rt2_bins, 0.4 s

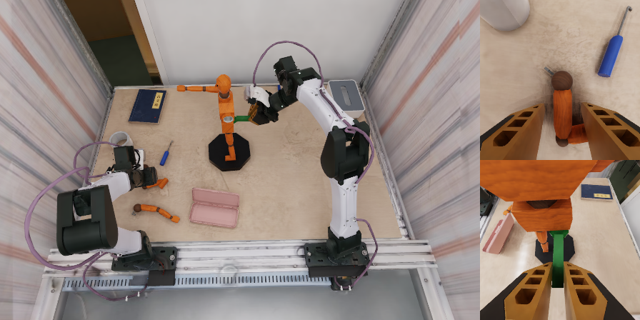R 415 -47 202, 1 73 -68, 100 -1 0, 14. L 290 349 23, 48 6 -87, 14 -99 2, 50. Camera -171 4 939, 50 -1 -87, -2 -100 0

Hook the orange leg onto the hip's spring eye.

0 128 128 128 128 128 128 255 128 128 128 129 128 128 119
